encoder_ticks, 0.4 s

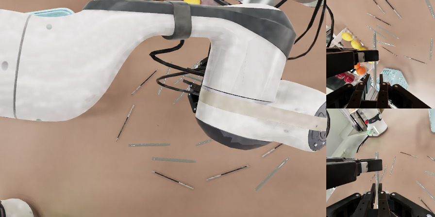R joints 14 29 28 -101 39 111 -84, 357 -8 217, -59 48 -65, 81 38 -45, 8. L joints -49 33 -32 -91 56 83 8, 345 35 251, 56 52 -64, -83 33 -45, 25. Camera 7 -2 851, 39 14 -91, 8 -99 -12
2205,2376,2367,903,2491,3313,1097,8,1489,2418,1687,1012,2684,2989,2139,25

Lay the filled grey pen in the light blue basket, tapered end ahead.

2207,2376,2365,903,2491,3313,1097,0,1489,2418,1687,1012,2684,2989,2139,0
